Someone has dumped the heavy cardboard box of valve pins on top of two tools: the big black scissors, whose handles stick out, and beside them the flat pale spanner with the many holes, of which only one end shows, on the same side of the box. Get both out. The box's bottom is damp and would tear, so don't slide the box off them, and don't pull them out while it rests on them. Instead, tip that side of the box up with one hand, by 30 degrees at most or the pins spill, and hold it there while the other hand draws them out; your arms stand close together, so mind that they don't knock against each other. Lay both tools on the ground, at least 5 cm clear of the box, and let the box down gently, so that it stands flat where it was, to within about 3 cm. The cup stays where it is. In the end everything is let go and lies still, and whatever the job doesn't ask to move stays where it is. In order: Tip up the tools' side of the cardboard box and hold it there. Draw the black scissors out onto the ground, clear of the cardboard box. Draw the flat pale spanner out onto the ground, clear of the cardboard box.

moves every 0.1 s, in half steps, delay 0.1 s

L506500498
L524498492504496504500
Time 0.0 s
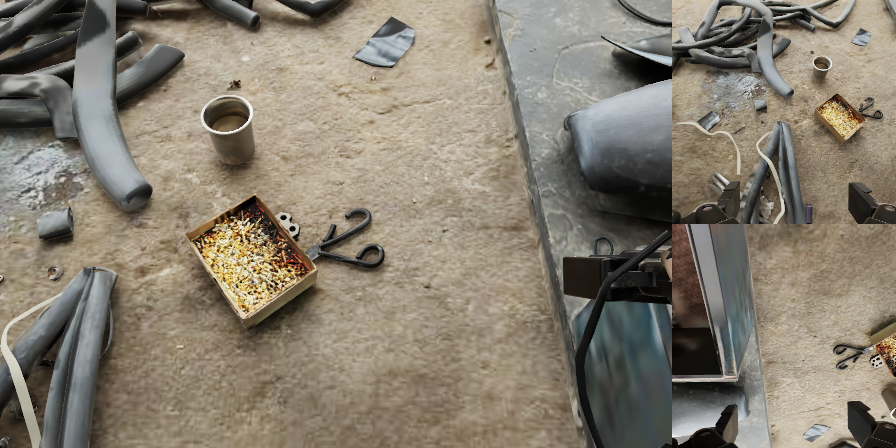C558 R556610308501587549400501500088 L398574283504588547600498496087

L549496487508490507500
L577496487515482511500
L604504493521476517500
L619516509523470523500
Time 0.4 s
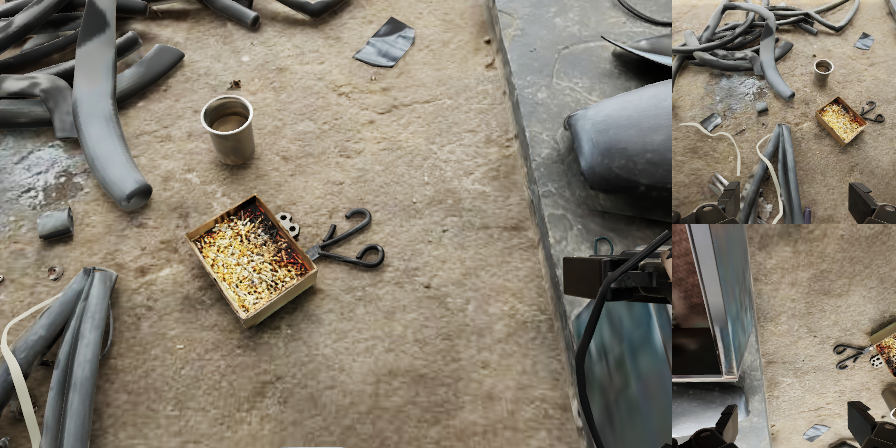C558 R556610308501587549400501500088 L403574281500587550600500499087

L624536530526464528500
L614558557524462535500
L591580580522458539500
L560600596521458543500
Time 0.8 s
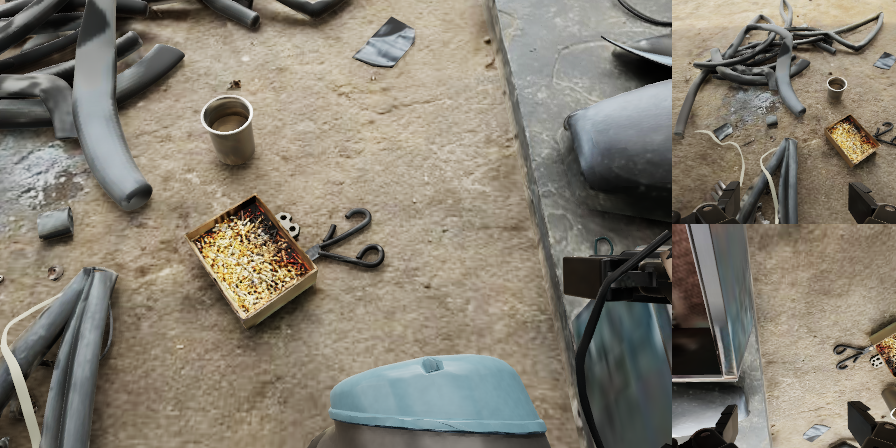C558 R556611308501587549400501500088 L418577284483580557598510514087

L527614605517458543500
L494620603511460541500
L472618592508464538500
L461604575504470532500
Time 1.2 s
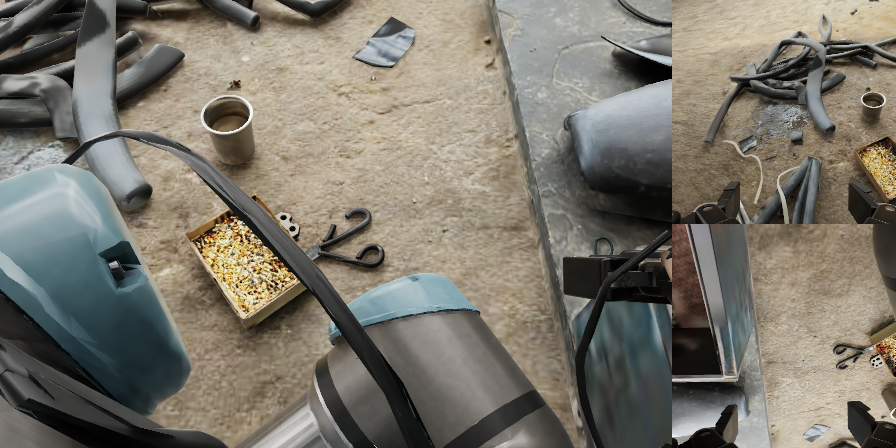C558 R556611308501587549400501500088 L424589295460571558591525532087

L461580555502478526500
L470554534501486516500
L481532519501492510500
L491516509500496506500
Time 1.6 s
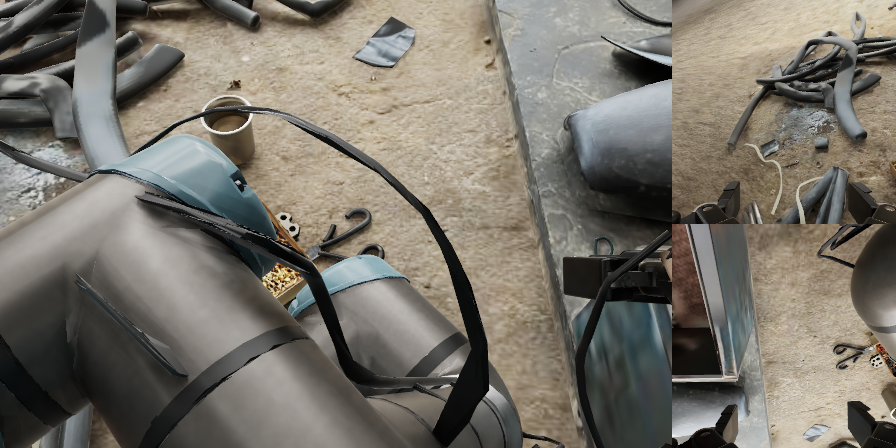C558 R556611308501587549400501500088 L420600303447565554584534541087

L496508504
L498504502
hold
hold
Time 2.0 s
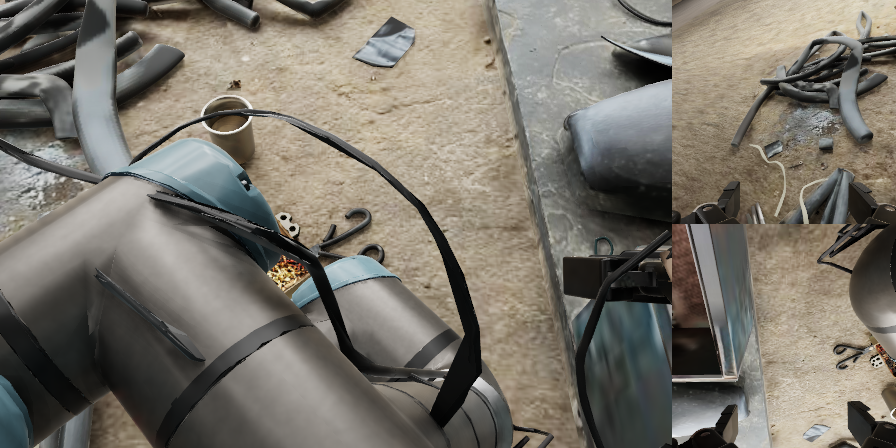C558 R556611308501587549400501500088 L419601303445564554583536542087

hold
L502500502498498500500
L512498507496498498500
L527498516492496495500
L548498529485492491500
L567500544479490487500
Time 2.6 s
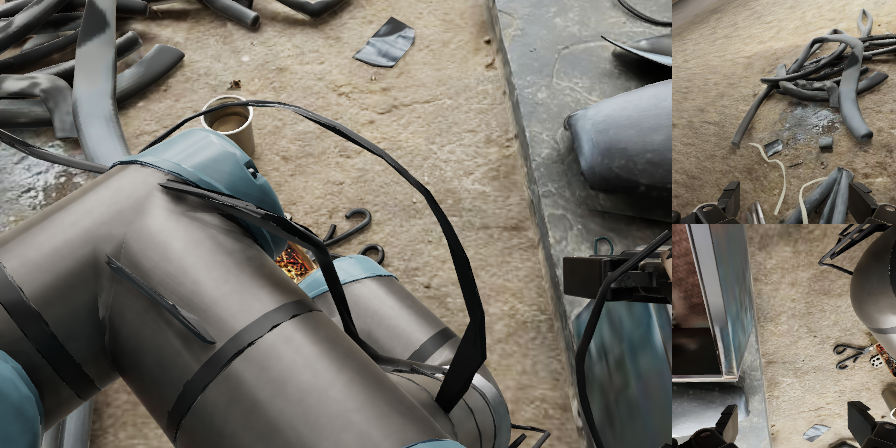C558 R556611308501587549400501500088 L420601304445565552583536543087

L588506561475488484500
L605516578471484480500
L620532597466482476500
L632550616464480472500
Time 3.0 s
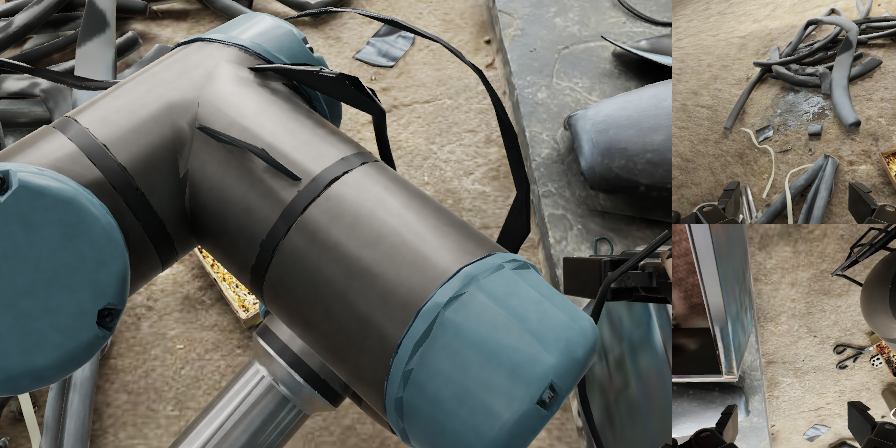C558 R556611308501587549400501500088 L429601311447573543583535544087

L639572636460480468500
L642596653460478464500
L639622670459478460500
L632648680461478456500
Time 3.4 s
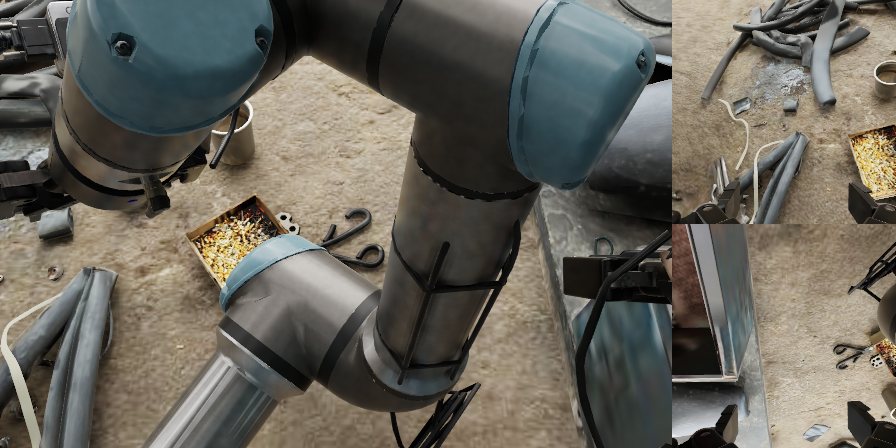C558 R556611308501587549400501500088 L446609326454585526583532545087

L595622640470482466500
L585642643472482464500
L575660644474482464500
L570686654471480460500
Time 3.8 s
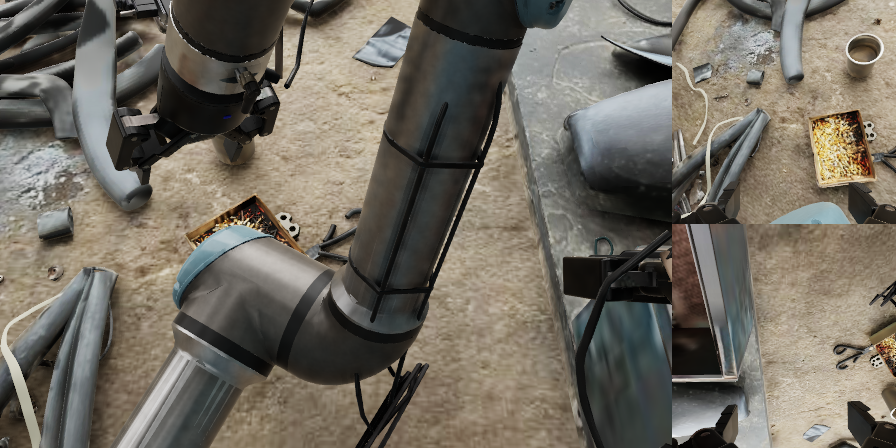C558 R556611308501587549400501500088 L459624345466594510584525549087

L552652621478484467500
L542668620480484465500
L531678614480484463500
L523694613482484461500
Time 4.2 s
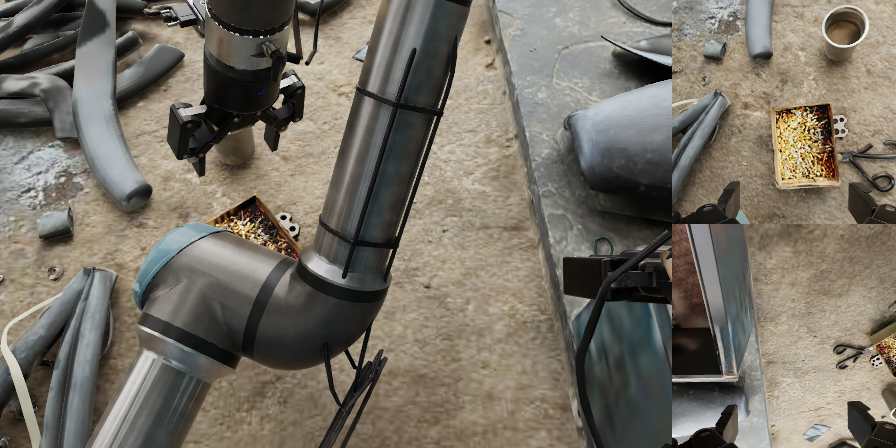C558 R556611308501587549400501500088 L466644361480598498583517553087

L515704607481484459500
L506700594484484461500
L499684576486486465500
L494660561490486469500
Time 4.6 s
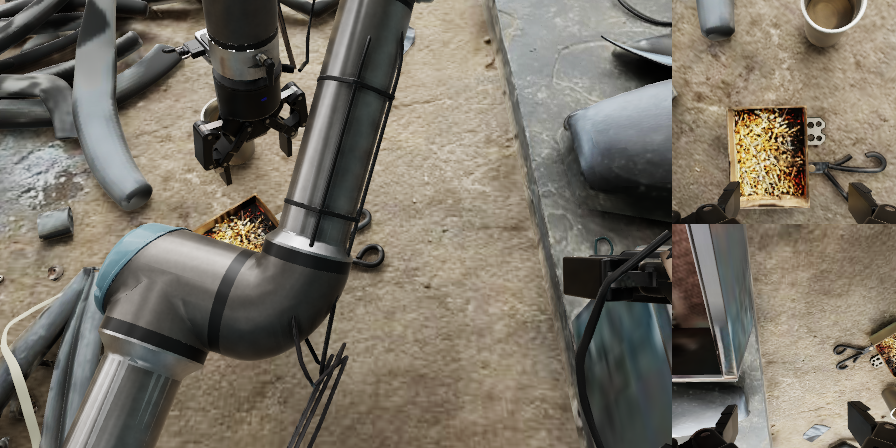C558 R556611308501587549400501500088 L468667374497599490582508557087

L493630543492490474500
L494596528495492482500
L495562518497496488500
L499538510498498494500
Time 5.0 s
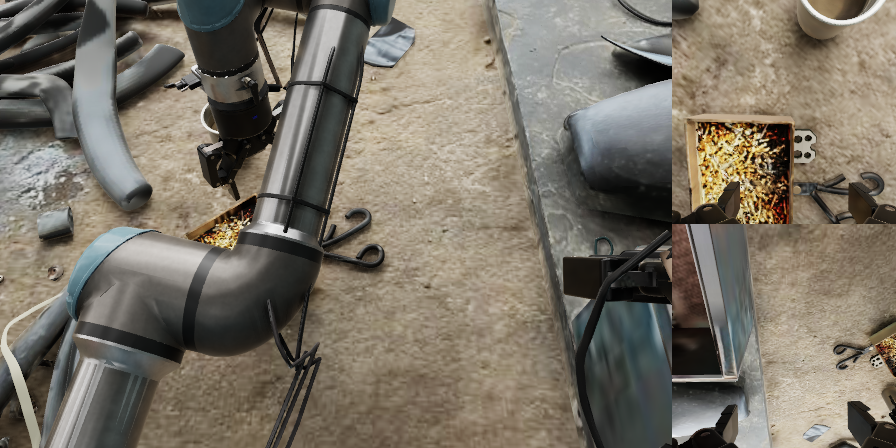C558 R556611308501587549400501500088 L468684380509599487579501561087

L500520504
L500510502
hold
hold
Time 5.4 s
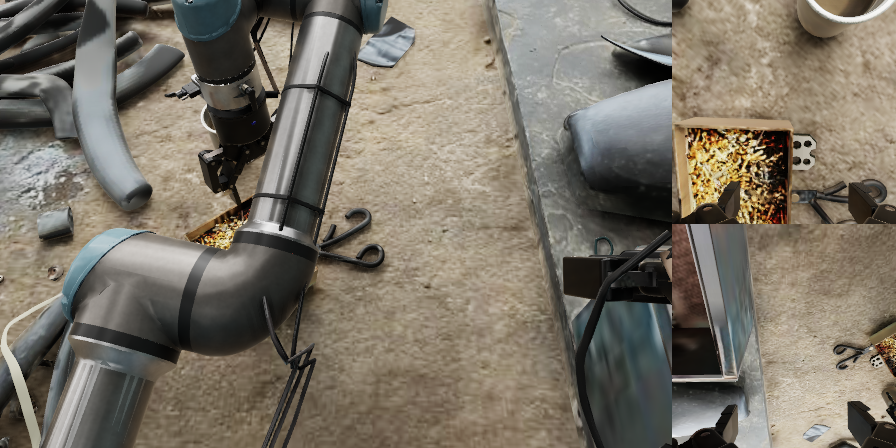C558 R556611308501587549400501500088 L467687381510598486579501562087

hold
L500496500
L502496500
hold
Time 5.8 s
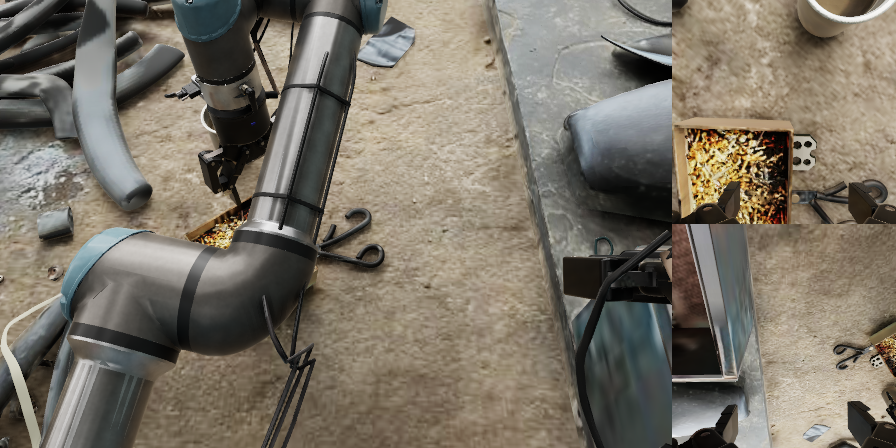C558 R556611308501587549400501500088 L467688381510598486579501562087

hold
hold
hold
hold
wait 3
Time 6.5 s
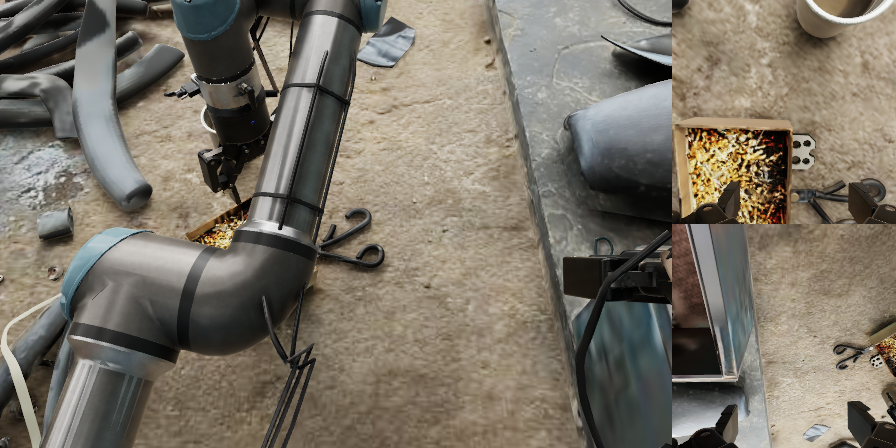C558 R556611308501587549400501500088 L468687381510598486579500561087

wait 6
L500510504498500498460
L500520506496502496460
L500528506496502494460
L498530504496502494490
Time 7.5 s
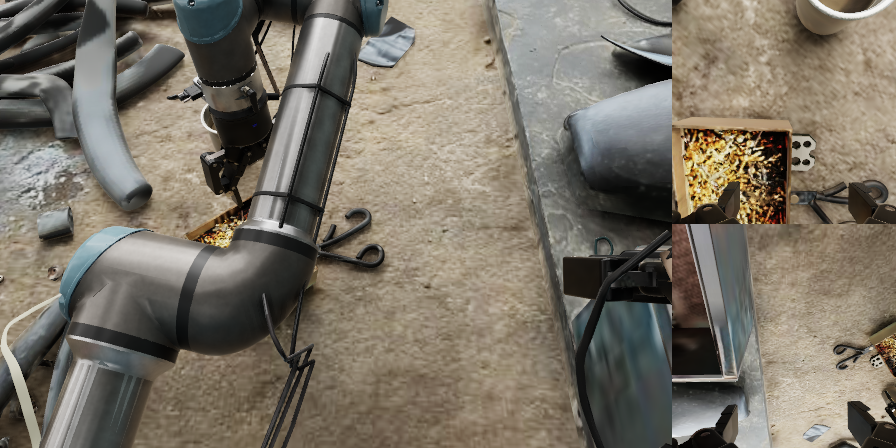C558 R556611308501587549400501500088 L468689381511598485579501561081

L498534498496500496460
L496536492496500496460
L496530492498500498470
L501528486500500500469
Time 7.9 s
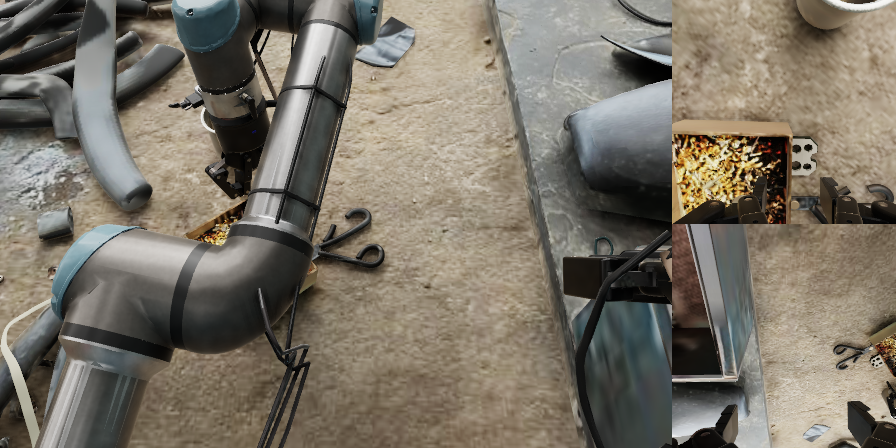C558 R556611308501587549400501500088 L468694381513598483579500561043

L509522483502500502477
L515524479504500502491
L519524477506500504500
L520526475506500504500
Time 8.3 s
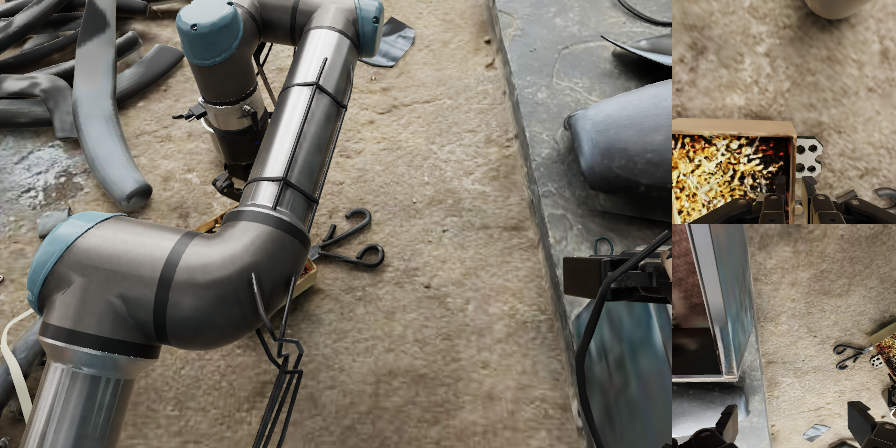C558 R556611308501587549400501500088 L468697379512598483579501561017

L522526475506500504500
L519524479506500504500
L515522483
L509516489
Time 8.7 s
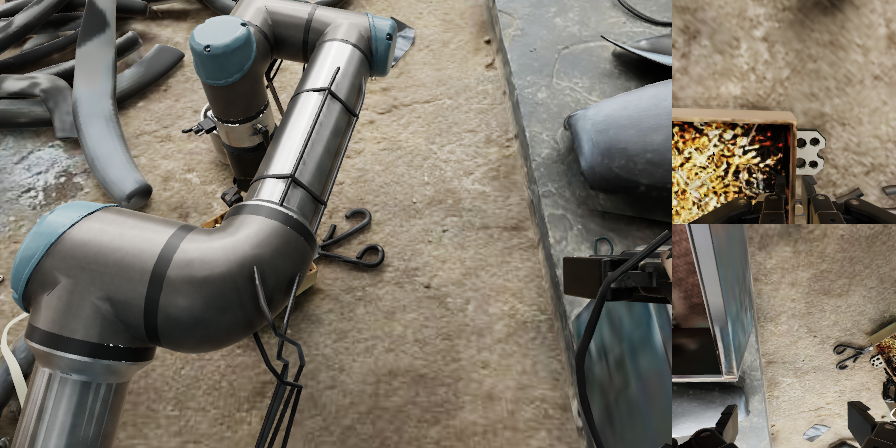C558 R556611308501587549400501500088 L471701376511598485579500561017

L506512494
L504506496502500500483
L502502498500500500483
L500498500500500500483
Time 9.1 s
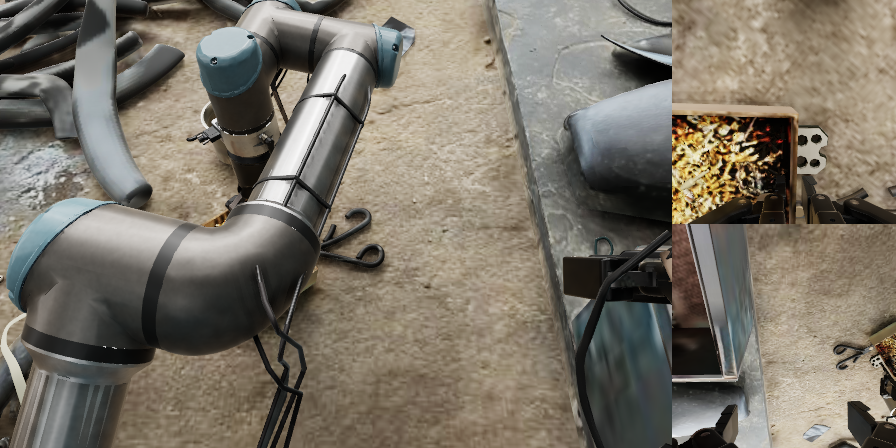C558 R556611308501587549400501500088 L472703375510598486579500561017

hold
L498494500504500498493
L496490498506500494500
L494484496509500487500
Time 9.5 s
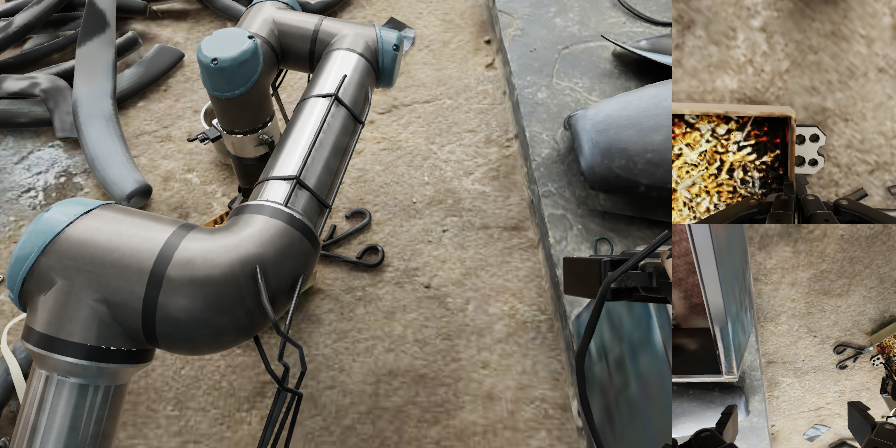C558 R556611308501587549400501500088 L472703375511598486579500561004

L492476495513500483500
L488470493517500479496
L485466491518500475496
L483464489520500473496
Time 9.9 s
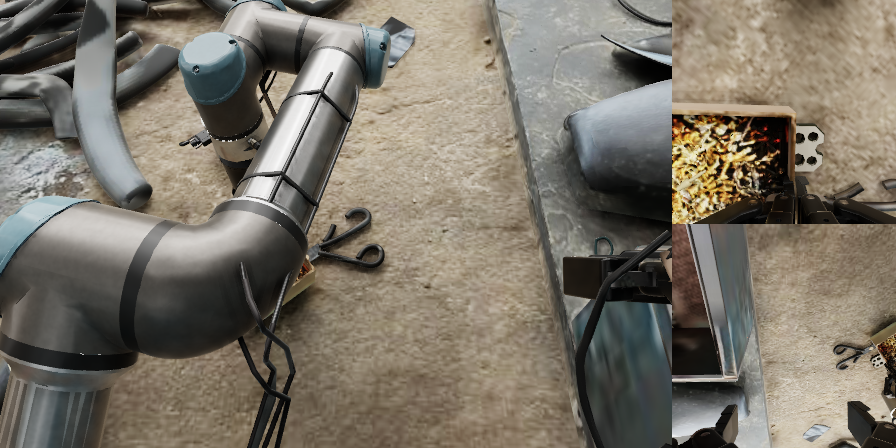C558 R556611308501587549400501500088 L471702374517598491579492561004

L483464489522500473496
L481464487522500473496
L481466485522500473496
L479466485522500473496
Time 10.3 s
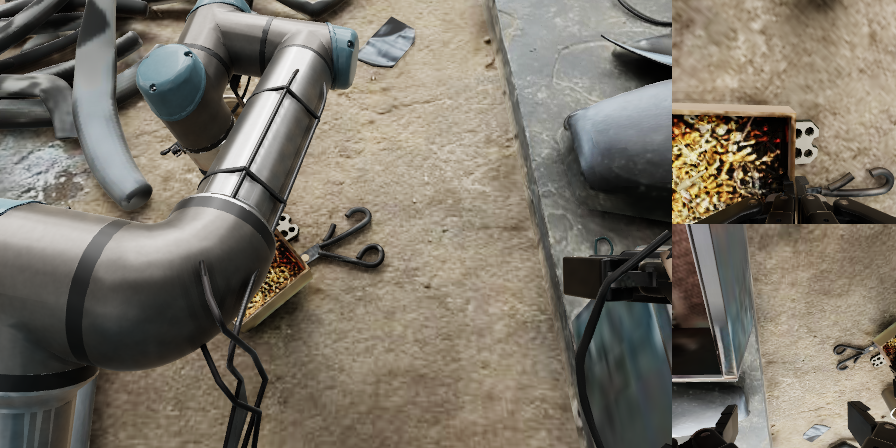C558 R556611308501587549400501500088 L470698373528596499577478560004

L481468485520500475496
L481470487519500477496
L483474487517500481496
L485478491513500485496
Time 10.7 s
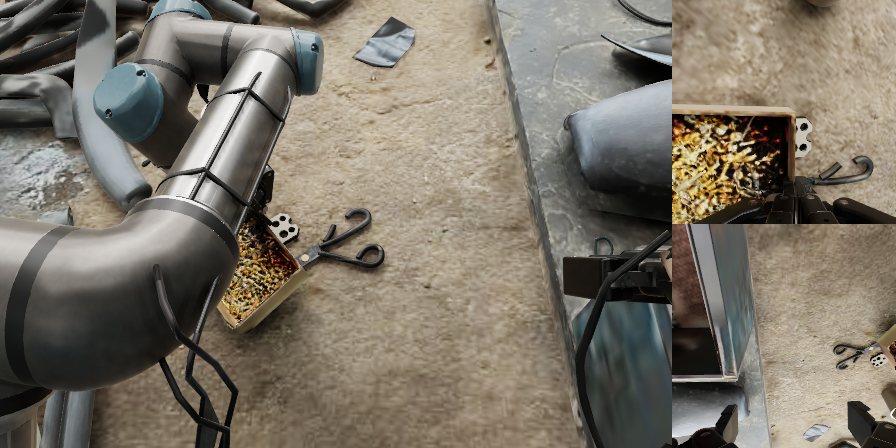C558 R556611308501587549400501500088 L468695371538592507574465557004

L488482493509500489496
L492488495506500494496
L494490496
L494494498
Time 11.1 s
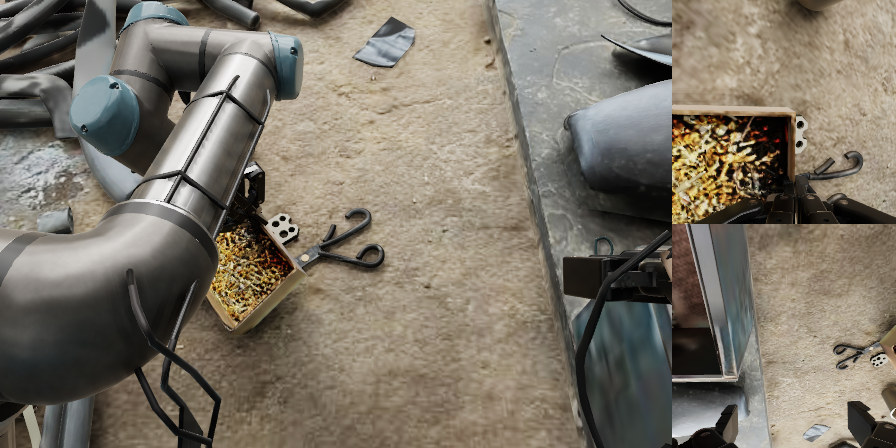C558 R556611308501587549400501500088 L466693371543590511572459555004

L496494498
L496496498
L496496498
L496496498
L496496498
L496496498
L496496498
L496496498
L496496498
L496496498
R500500504500498500500 L496496498
R503502514498490498500 L496496498
R504506528496480496500 L496496500
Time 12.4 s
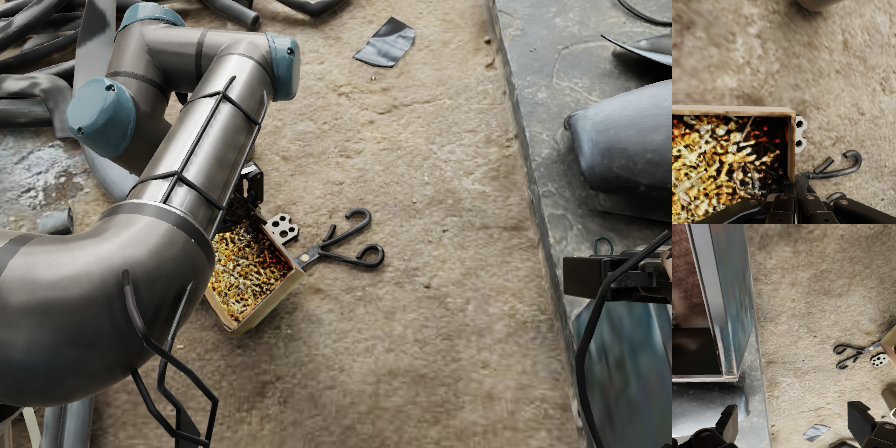C558 R556611308501587549400501500088 L466693370544589511572458555004

R507510550492466493500 L496496500
R509518572489452489500 L496496500
R508530596487438487500 L496496498
R503544618485424483500 L496496498
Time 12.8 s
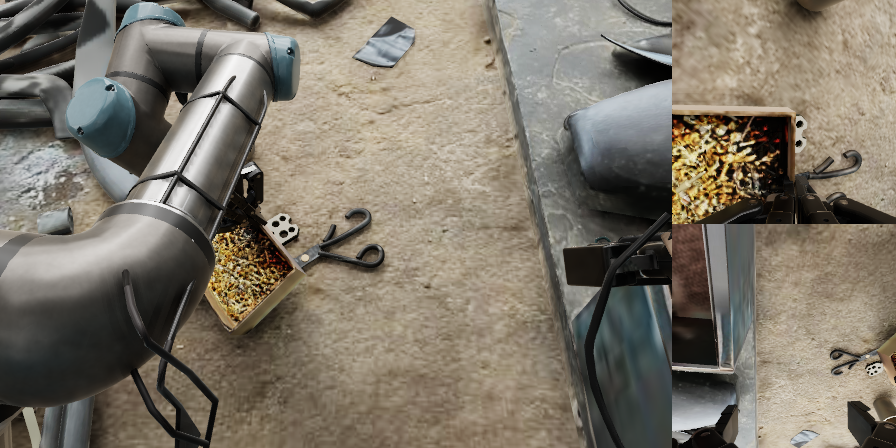C558 R556612313497589546401504487088 L466693370544589511572458555004

R497560640485412483500 L498496500
R486580659483402481500 L498496500
R471604676483394481500 L498496500
R454628689483386481500 L498496500
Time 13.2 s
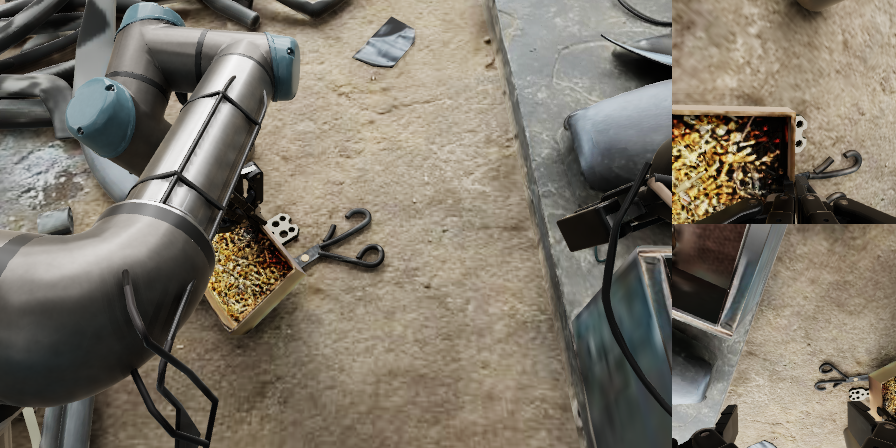C558 R556618329489592537412508454088 L466693370544589511572458555004

R434654697485380481500 L498496500
R441626650489406487500 L498496500
R425644649489404489500 L498496500
R407664646489400489500 L498496500
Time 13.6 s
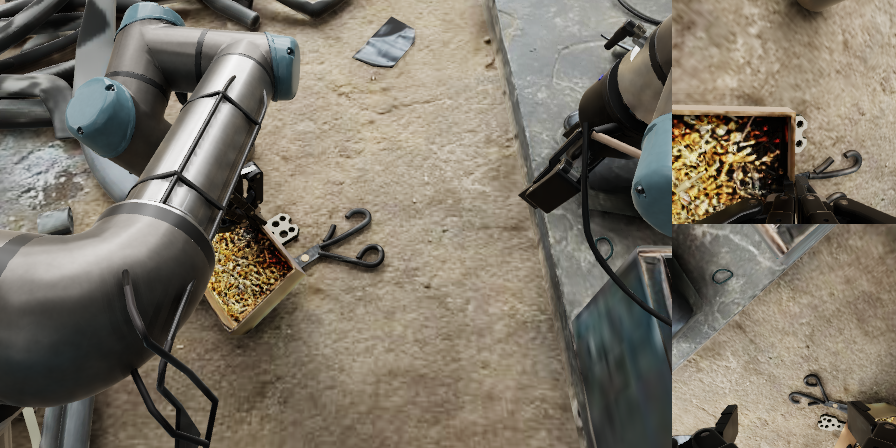C558 R550634350481595524442509419088 L466693370543589511572458555004

R385694652489390491500 L498496500
R403660618492412493500
R389678613492408495500
R376692602492408495500
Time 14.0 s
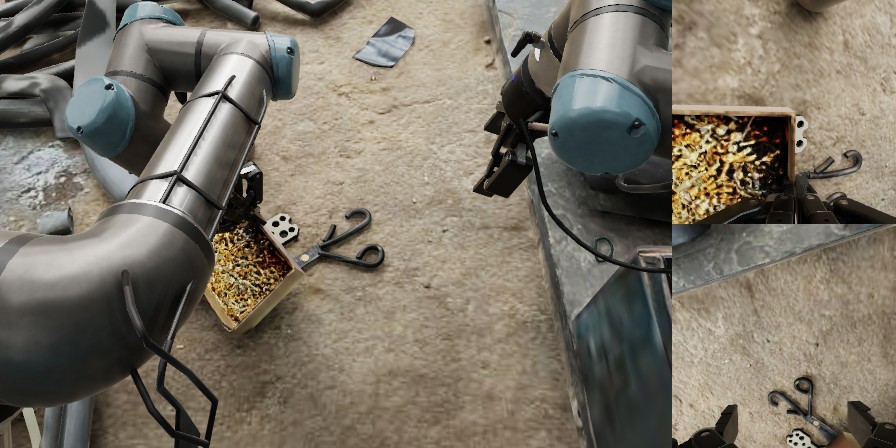C558 R539654367478597511480507402088 L466693370543589511572458555004

R401654578494428496500
R386672573494422496500
R378682564494422498500
R369694556492418501500
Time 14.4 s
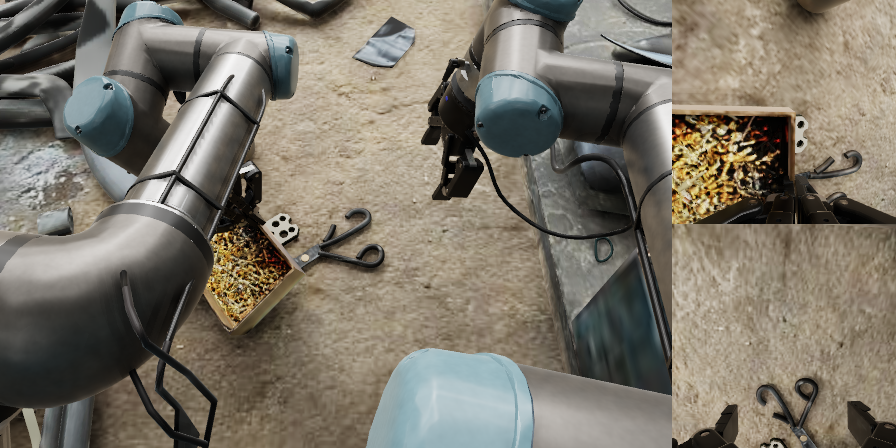C558 R526674378477597501513504401088 L466692370543590511572458556004

R369696544492420501500
R378680532492428501500
R397652521494442500500
R425614513496456500500
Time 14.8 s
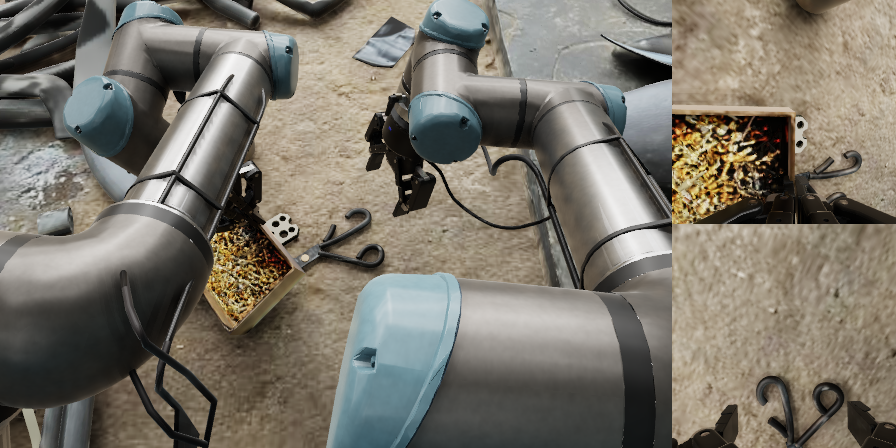C558 R511697383479597490545501410088 L466692370543589511572458555004

R450574507498472500500
R472542504500484500500
R486522503500492500500
R492510503
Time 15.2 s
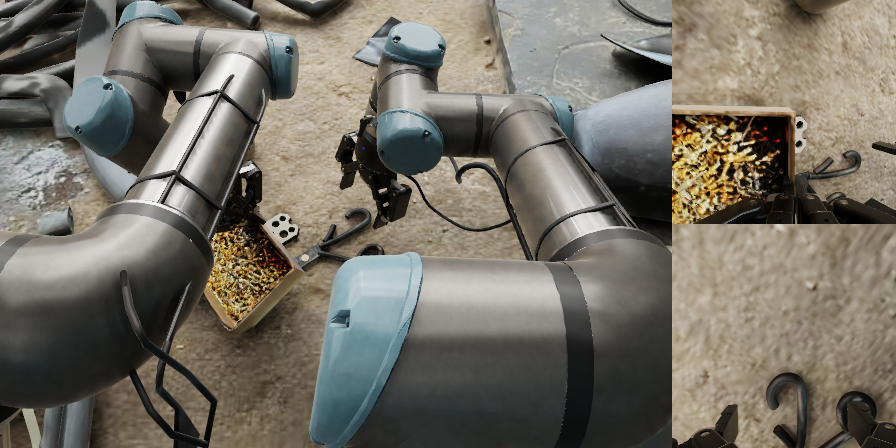C558 R504708384480597486557500418088 L466692370543589511572458555004

R496506502
R498504502
hold
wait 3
R498510500500500500472
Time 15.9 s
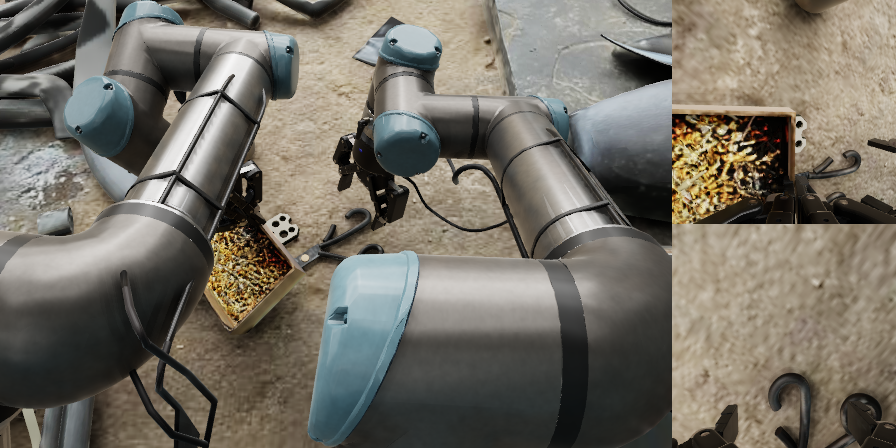C558 R503709385480597486558500418088 L466692370543589511572458555004

R496518500500498500472
R496526498500498500472
R496532496
R496530494500500500484
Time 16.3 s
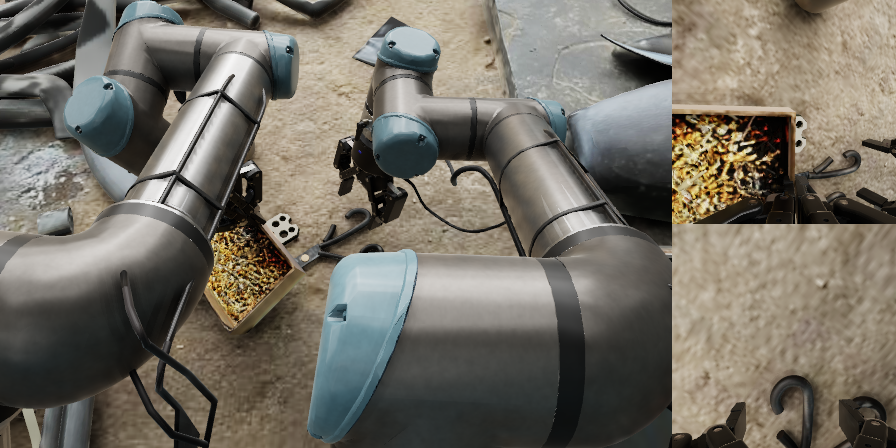C558 R503710385481597486558500419070 L466692370543589511572458555004

R496528494
R498520494
R498516496
R498510496498500500460
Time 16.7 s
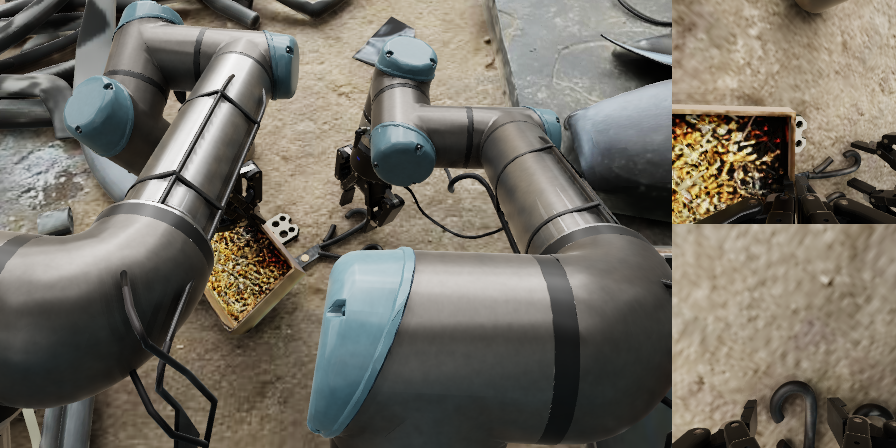C558 R502713385481597486558500419060 L466692370543589511572458555004

R500506496498500500460
R500504496498500500460
hold
R508498499500500500460
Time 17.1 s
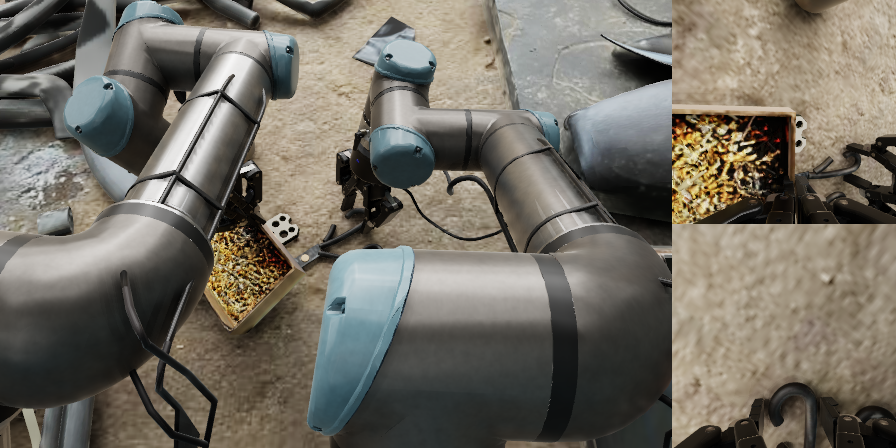C558 R502714384481597486558500419046 L466692370543589511572458555004

R516494499500498500460
R526492500500494500460
R536492500500490500460
R544492501500484500490
